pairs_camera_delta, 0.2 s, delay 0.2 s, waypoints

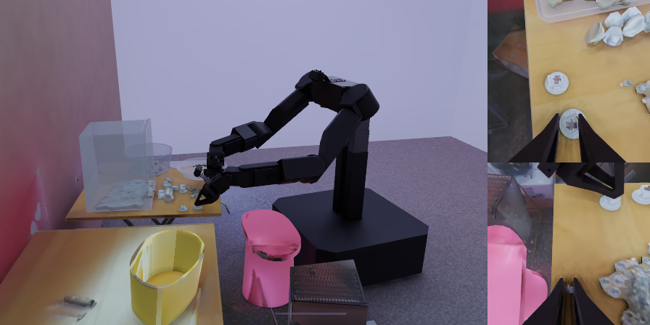R -117 120 1886, 3 86 -51, -100 1 -4, 10. L -177 153 1751, -73 61 32, 14 -33 93, 20. Camera 772, 0 -94 -34

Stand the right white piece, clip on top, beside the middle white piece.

R: position x=-8 y=-62 z=+12 grip=-6 | L: position x=-9 y=-36 z=+24 rotation rx=+0.0 ry=+0.2 rz=-0.2 grip=+30
